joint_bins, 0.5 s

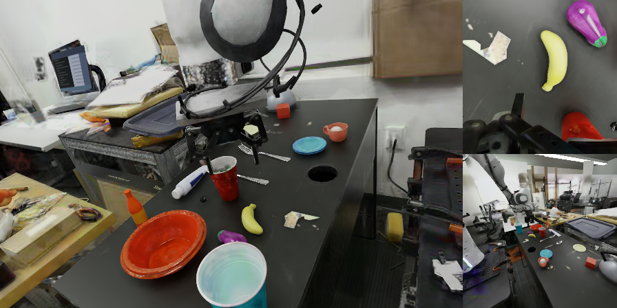R joints 20 15 -2 -130 -1 146 74, 512 173 150, 0 0 -100, 82 57 0, 88. Camera 219 548 433, 54 -70 -47, -84 -50 -23

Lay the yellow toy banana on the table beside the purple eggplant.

128 128 128 128 128 128 128 255
